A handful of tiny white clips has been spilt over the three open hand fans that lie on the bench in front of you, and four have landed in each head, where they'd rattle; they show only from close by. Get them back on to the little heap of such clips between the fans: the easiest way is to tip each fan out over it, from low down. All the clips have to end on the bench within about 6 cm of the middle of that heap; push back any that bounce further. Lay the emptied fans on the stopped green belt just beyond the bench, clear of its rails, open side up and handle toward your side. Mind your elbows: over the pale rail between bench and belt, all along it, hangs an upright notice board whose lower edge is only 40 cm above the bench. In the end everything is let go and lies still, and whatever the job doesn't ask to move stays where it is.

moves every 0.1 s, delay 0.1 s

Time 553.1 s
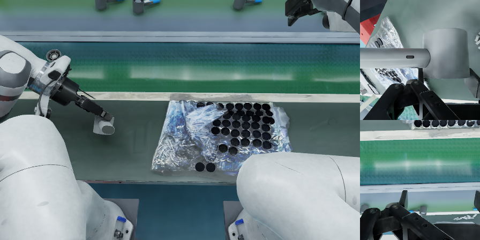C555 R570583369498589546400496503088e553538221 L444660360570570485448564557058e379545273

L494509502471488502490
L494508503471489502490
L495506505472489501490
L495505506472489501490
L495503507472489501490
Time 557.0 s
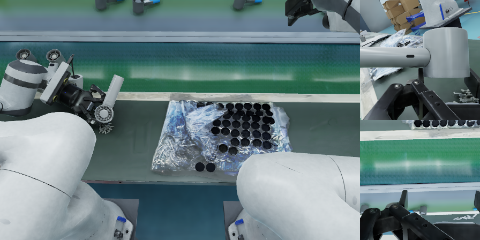C555 R570583369498589546400496503088e553538221 L441665367587511452452541422058e374572318

L509498533530502501490
L508500533531502502490
L506502531532502503490
L505502530533503503490
L505502529533503503490e496494488
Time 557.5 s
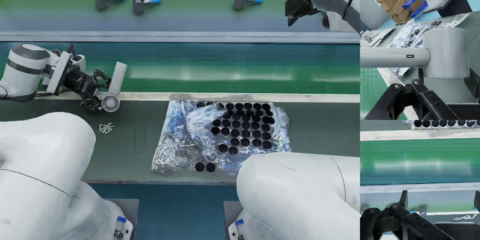C555 R570583369498589546400496503088e553538221 L445663380587524457453563439058e375570318

L507501528533504503490e495496487
L508501528532504502490
L509501529532504501490
L510501530533504501490
L510501531533505500490
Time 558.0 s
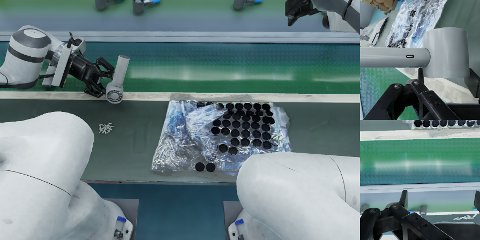C555 R570583369498589546400496503088e553538221 L447662392585539464449580467058e375569317

L510500531533506500490
L509499531532506500490
L509499532532506499490
L509498532532507499490
L508498532532507499490
